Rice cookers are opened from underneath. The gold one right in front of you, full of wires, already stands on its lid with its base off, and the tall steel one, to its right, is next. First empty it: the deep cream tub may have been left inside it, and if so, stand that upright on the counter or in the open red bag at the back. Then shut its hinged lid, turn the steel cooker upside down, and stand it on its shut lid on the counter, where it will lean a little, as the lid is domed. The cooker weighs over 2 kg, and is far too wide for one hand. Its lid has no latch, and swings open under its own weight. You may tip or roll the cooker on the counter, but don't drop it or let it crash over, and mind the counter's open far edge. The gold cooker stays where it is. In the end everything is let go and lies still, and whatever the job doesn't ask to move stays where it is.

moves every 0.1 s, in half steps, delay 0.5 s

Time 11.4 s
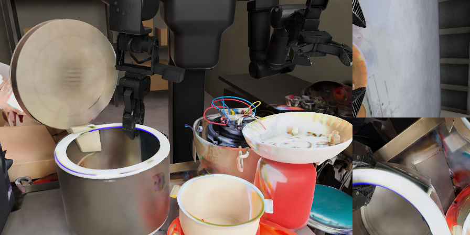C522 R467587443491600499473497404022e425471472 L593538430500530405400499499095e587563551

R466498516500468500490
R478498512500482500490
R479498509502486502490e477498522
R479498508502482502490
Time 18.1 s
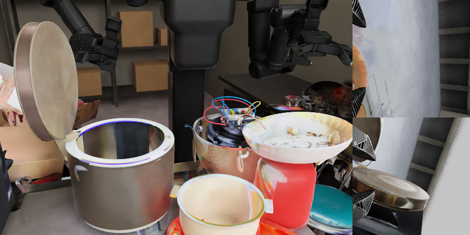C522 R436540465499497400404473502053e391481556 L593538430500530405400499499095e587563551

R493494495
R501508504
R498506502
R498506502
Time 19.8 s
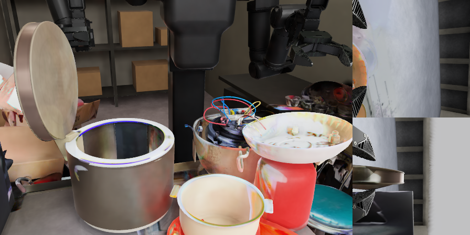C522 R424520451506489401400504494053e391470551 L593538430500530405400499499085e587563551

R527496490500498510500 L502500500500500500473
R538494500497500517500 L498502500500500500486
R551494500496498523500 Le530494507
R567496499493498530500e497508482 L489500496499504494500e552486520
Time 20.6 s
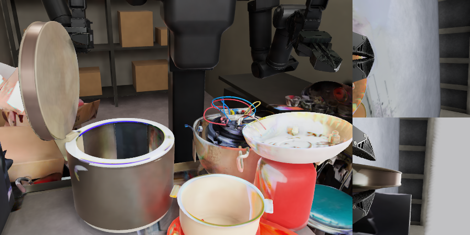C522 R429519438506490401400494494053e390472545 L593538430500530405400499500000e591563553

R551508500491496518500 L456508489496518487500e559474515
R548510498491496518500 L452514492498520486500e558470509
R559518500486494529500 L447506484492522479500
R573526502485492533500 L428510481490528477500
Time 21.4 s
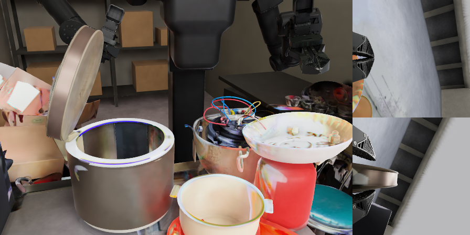C522 R451523439514481403410456495053e388480535 L581538425486524404404520518000e610555558

R557550501487488534500 L436506480490528477500
R553556501489488534500 L434506480492528477500
R549558502489488534500 L438502478490526477500
R545562501491490534500 L434502478491526479500
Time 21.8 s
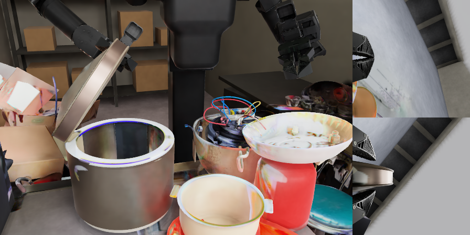C522 R464529439526475407424436496053e388488526 L567540421471521407415538535000e621549554

R541564501494490535500 L436506478491526479500
R525540502497494521500 L463500486494516489500
R518540501497494521500 L465502485494516489500
R524556500495494529500 L453506483491522483500
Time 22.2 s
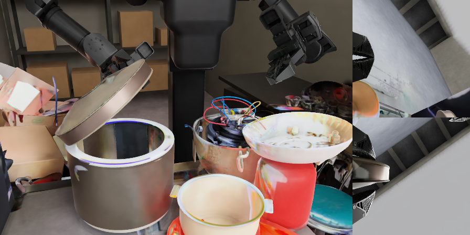C522 R475539440540475412442418497053e390495518 L553541418456521413432556548000e626543544

R516544499497496521500 L465504485494514491500
R514536500499496516500 L461504486494516491500
R514540500498496523500 L447508484493524483500
R512538500499498520500e506520499 L440512479491526479500
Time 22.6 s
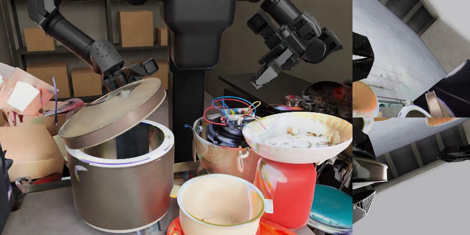C522 R482549440550481416460408497053e392501514 L542542414446524419449567554000e627540535

R508528499498500514500e505518503 L440510477489526482500
R503516508499502506500 L440516477491528481500
R503510516 L442516477491526481500
R505508528 L442512477491526481500
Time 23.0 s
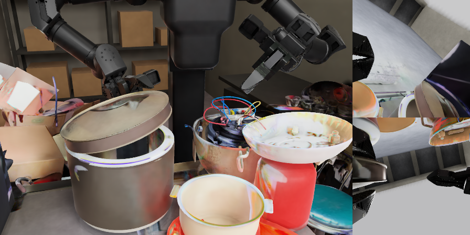C522 R485559440555488418476403498053e393504511 L534545412438528427467575556000e626539527

R508510535 L442510481491526483500
R506506525 L463500484494516491500
R509502521 L471500486495512495500
R509498519 L468500489495512495500
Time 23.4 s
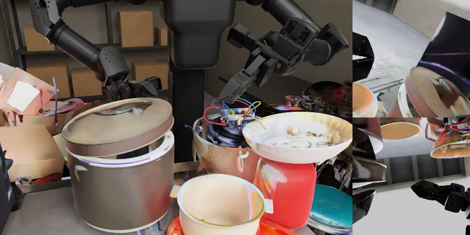C522 R487563441556491418484401500053e394507511 L521549408430535438493583555000e621536516

R511498518 L468500491497512494500
R510498514 L472496492498512498500
R506500509 L483494493498508500500
R506500511 L489494494500504502500
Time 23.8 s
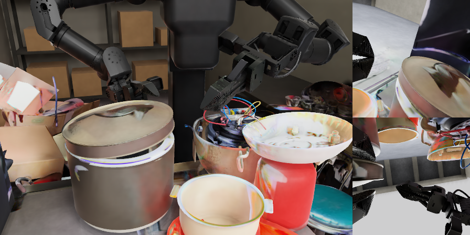C522 R488565446556492418485401499053e395508512 L512553405427542447513586550000e615533506

R506500511 L486492498500504502500
R509502515 L485494496498506502500
R509502515 L485492496499506504500
R509500515 L487492496501504504500
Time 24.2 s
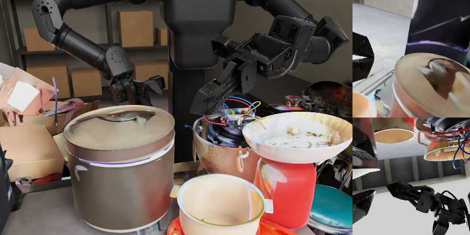C522 R489565449556492418484401499053e395510512 L507555404426546451524586545000e611530501

R506500509 L488490498
R503500504 L492488499501502506500
L496490501501502506500
L498488500501500508500
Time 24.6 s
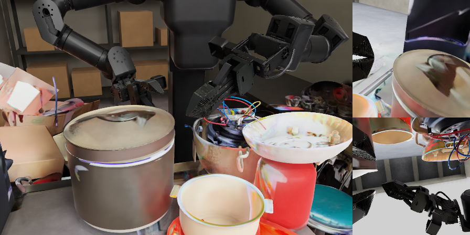C522 R490565451556492418484401499053e395511512 L504556403426548454529585543000e609529498

L496488501501500508500
L496488501501500508500
L500492500
L502496500
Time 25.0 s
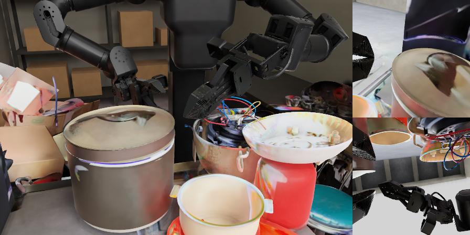C522 R491565453556492418484401499053e396512512 L503556402426549455531585542000e608528497

hold
hold
hold
hold
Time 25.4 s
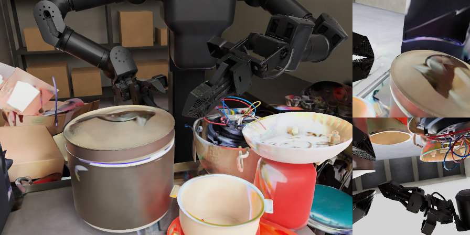C522 R491565453556492418484401499053e396512512 L502555403425548455529586543000e608528497

R479494506513498492540
R455486511528498483540
R435480509531502481533
R434478507529502481516
R434480507529502481505
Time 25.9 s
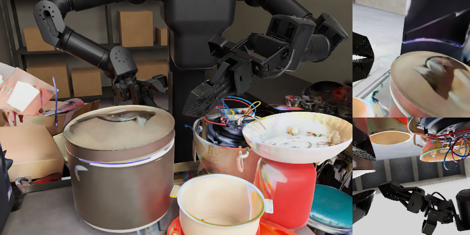C522 R491565453556492418484401499053e395510512 L503555403424547455528586543000e608528497

R434478507529502481500
R434480507532502483500
R432480507530502483500
R432480505529502481500
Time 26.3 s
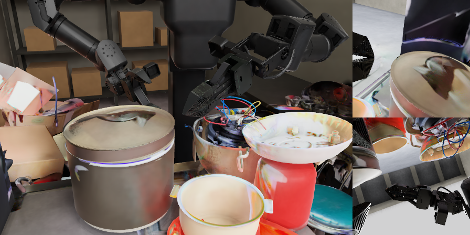C522 R484563456557501418472406479092e391499519 L503555403424547455528586543000e608528497

R432486505530502483500
R432494503530502483500e508450513
R431502501532500483500e508462501
R433520499534500484500
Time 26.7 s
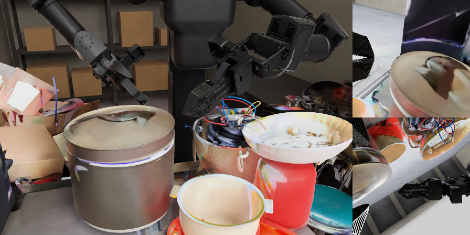C522 R474560459559511420458420458094e388483529 L503555403424547455528586543000e608528497

R432526491534502484500
R433532489534502484500
R435536486534500484500
R437538486534500484500
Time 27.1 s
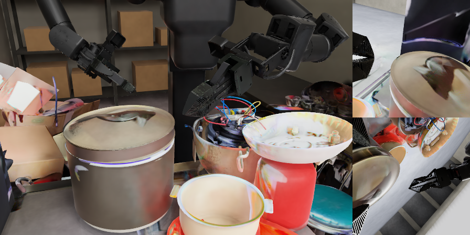C522 R462557461562520424447438442094e389473535 L503555403424547455528586543000e608528497

R437538486534502484500
R443544485532500485500 L496510499
R448550482530500487500 L491520497
R463540484521500491500 L488522500
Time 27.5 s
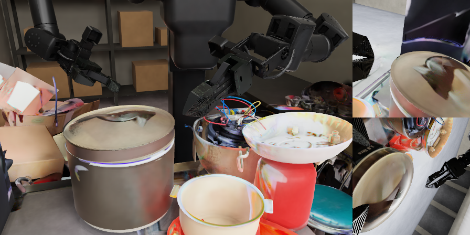C522 R450562459565530430441462429094e389471533 L503555403424547455528586543000e608528497

R479546481512498498500 L484526503
R486560474511498502500 L482532501
R489566467511496502500 L480540501
R494540475506498499500 L484528503
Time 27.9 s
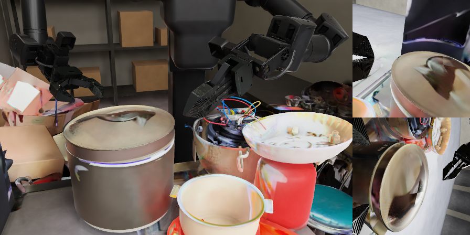C522 R438570456569538438438488423094e389475528 L503556402424547455528586543000e608528497

R499540472500498502500 L486528502
R501556471501496504500 L484534501
R505566467501496506500 L482542503
R506542475 L487530504
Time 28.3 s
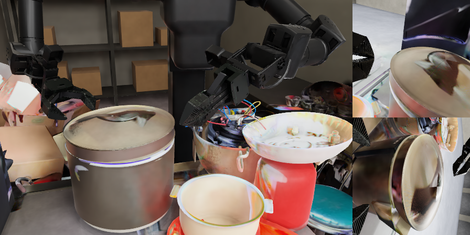C522 R433581453570544444439498421094e388482525 L501561401424547455528586543000e606530497

R510542476500498502500 L489530506
R508556476 L488534504
R516566473500498502500 L487544506
R513544480 L489530506
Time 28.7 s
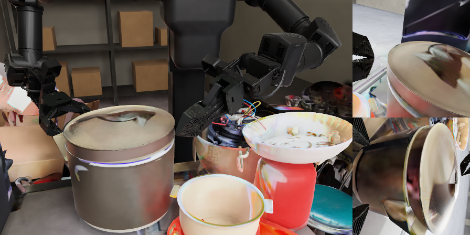C522 R433592449570548447441499420094e389491522 L498567401424547455528586543000e603531496

R514544484 L491528508
R514548484 L491528506
R518550487e520558499 L491534506
R514542490e519550503 L491528506
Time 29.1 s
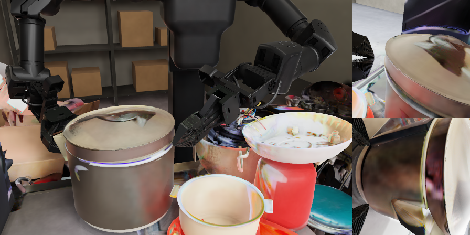C522 R434603445570550449442499419094e391501518 L497574401424547455528586543000e601533497

R507536495 L493520505
R506530499 L493516505
R505522495 L492512503
R505516495 L492510503
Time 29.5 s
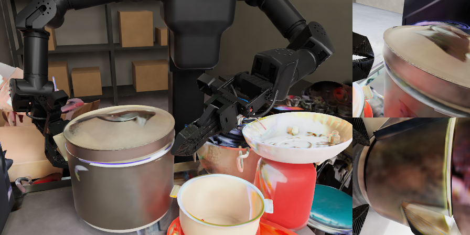C522 R437613442570550449442498418094e394511515 L496579402424547455528586543000e599534497

R505514495 L492510503
R503512493 L493510505
R503512493 L493510505
R503510493 L494508503
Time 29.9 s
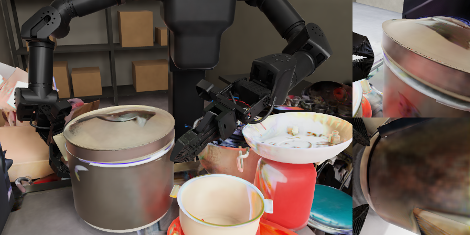C522 R439620441570550449442498418094e397518515 L496583402424547455528586543000e598535497

R503506493 L494506503e501492494
R501500494 L494502503e503492493
R499498496
R497496496
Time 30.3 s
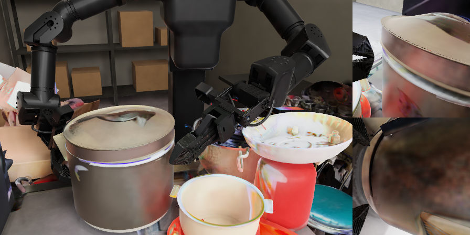C522 R440623440570550449442498418094e399522515 L495585403424547455528586543000e597536497

R497496494
R497496496
R497498496
hold
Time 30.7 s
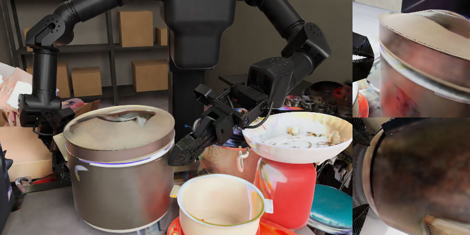C522 R440625440570550449442498418094e400524515 L494586403424547455528586543000e597535496

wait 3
R505500495 L491500506
R511500492 L483500509
R514498490 L480500513
R516498489 L480502513
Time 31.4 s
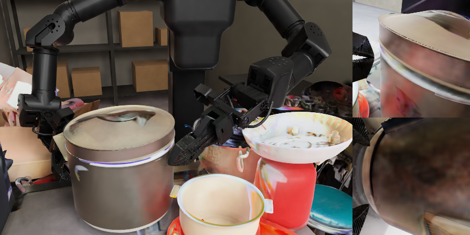C522 R440624440570550449442498419094e400524515 L494586403424547455528586543000e597535496

R515496491498498498500 L480500515500502502500
R517492491 L477496518500504502500
R517492493498498498500 L479496518500504502500
R515490493497498496500 L473494523501506504500
R519488493 L470492525501508504500
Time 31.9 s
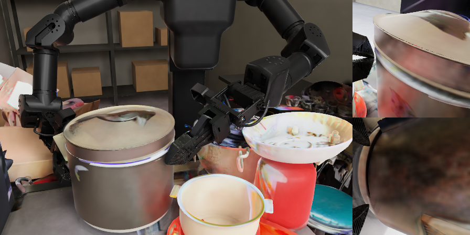C522 R442624438570550449442498419094e400524514 L492586404424547455528586543000e597535497

R521486492497498494500 L468492528501510504500
R525484490495498493500 L464480530501510506500
R530484487494498491500 L461470533501512506500
R534484484492498489500 L461456533503512506500e504486489
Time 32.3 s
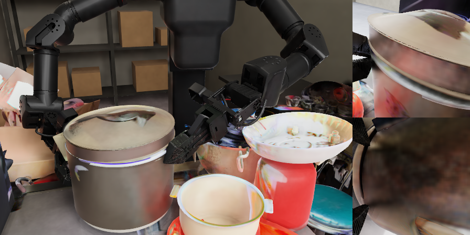C522 R444624437570549449442498418095e401524514 L491586405424547455528586543000e596536497

R538482482490498487500 L461446533503512506500e506482489
R537482480490500486500 L459442533501514506500
R535482480489500484500 L459442533501514506500
R535480480487500482500 L455438534501512506500
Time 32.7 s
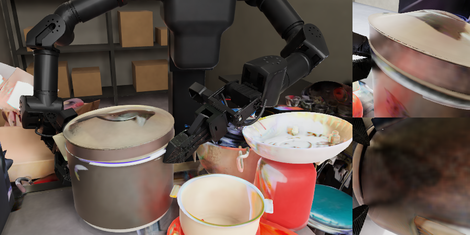C522 R444624437571549449442498418095e401525514 L491585405424547455528586543000e597535497

R531478481485500482500 L453436536501512508500
R527478481485500482500 L453442536501512508500
R523478482485500482500 L455450532503512506500
R512480488488500486500 L451456534503510506500
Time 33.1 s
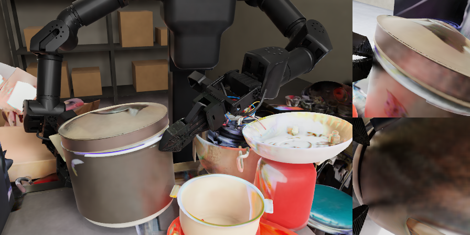C522 R446624436573543447442499419095e404529514 L488577407422547459529585544000e598533495

R505480491490502487500 L445458537501510506500
R490486502492502491500 L442466540499508506500
R481486507493502493500e528526508 L443470536497504507500
R474484512495502495500 L440478542497504505500
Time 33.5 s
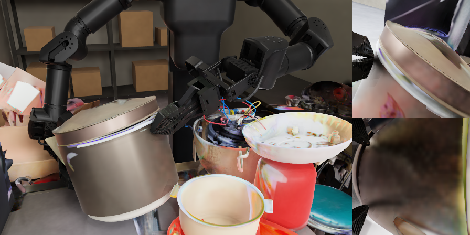C522 R449623435577533445442499418095e411538514 L484568411419546463529585544000e598531494

R468482517495502495500 L441484546497506505500e483502497
R461478523495502495500 L439486548497506505500e481500495
R459476523497502496500 L443488546496504503500
R452476530499502496500e477488520 L439486548497506505500
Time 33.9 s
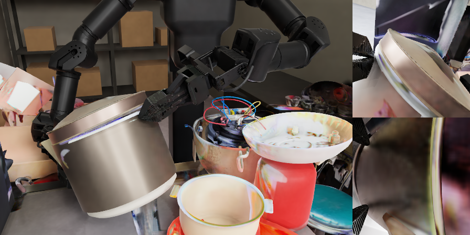C522 R447620435579525444442499418095e418544515 L476561415417544466528586543000e596531493

R443472538498500498500 L435488551497506505500
R443478538 L444496544499504504500
R447482535 L452502540499504504500
R450494530503500504500 L459512533497502505500
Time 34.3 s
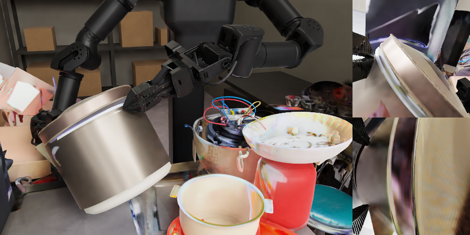C522 R441616439579520442442499419095e419546518 L466557420416541465526588540000e593531492

R454502530505500507500 L464518528496502503500
R458518525510502513500e478482514 L471526523e485500496
R458530531513500518500 L480530513e489496496
R466542526516498522500 L492528503
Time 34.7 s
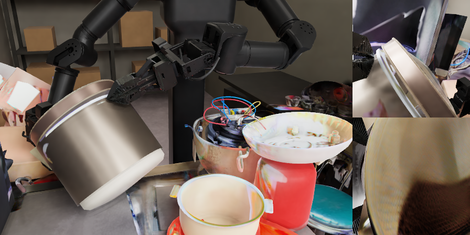C522 R431611445580517442441499419095e415544521 L456554428414537465524590536000e588533492

R473548519516498524500 L498520500
R474546516514498522500 L511514492
R476540516513498520500 L520514489
R468536515511500520500 L538510473
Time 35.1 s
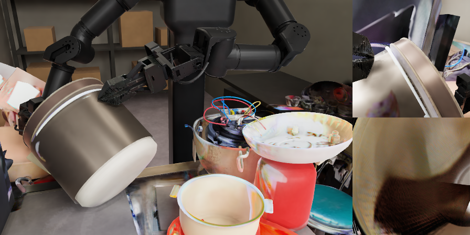C522 R423612450578525443441498419095e412541523 L449557432413534466522591534000e584535493

R460528517511498518500 L547504466
R462524516509498517500 L545502466
R468520515509500515500 L538506471
R494508499503500506500 L534508474e521484494
